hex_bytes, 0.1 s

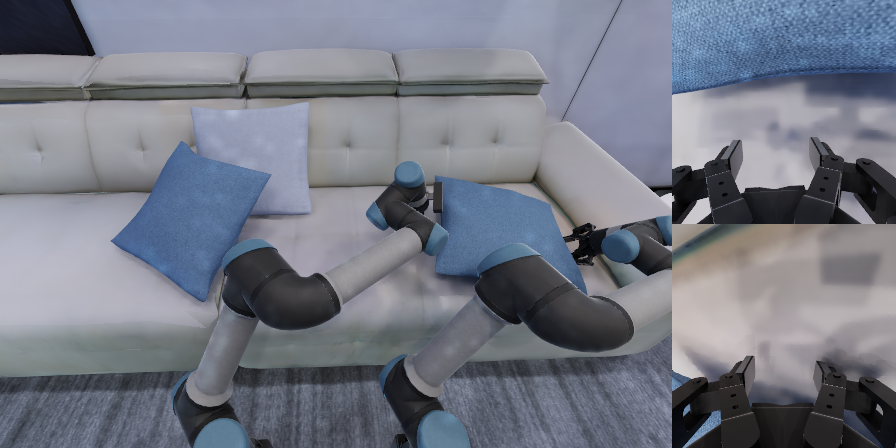R 763 812 745, -28 81 52, -30 44 -84, 51. L 290 758 837, 33 87 36, -13 42 -90, 60. Camera 850, 0 69 73, 100 0 0

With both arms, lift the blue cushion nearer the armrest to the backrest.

7EF80080880080080067580F80080B8008008004BF
